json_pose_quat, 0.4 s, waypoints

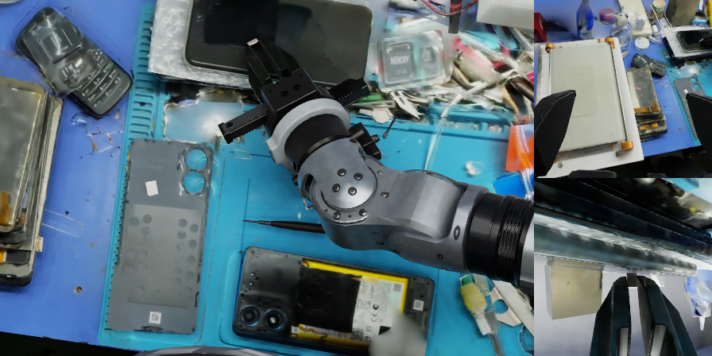R 323 -3 59, 73 41 -55, -49 87 0, 6. L 150 288 272, 77 -27 -58, -32 -95 2, 82. Camera 147 -5 860, 9 -1 -100, 2 -100 1
{"right": {"position": [0.323, -0.003, 0.059], "rotation": [0.460, -0.222, 0.852, 0.118], "gripper": 0.006}, "left": {"position": [0.150, 0.288, 0.272], "rotation": [0.082, 0.878, -0.140, 0.451], "gripper": 0.082}}

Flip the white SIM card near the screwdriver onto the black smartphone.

{"right": {"position": [0.323, -0.004, 0.058], "rotation": [0.455, -0.223, 0.854, 0.117], "gripper": 0.019}}
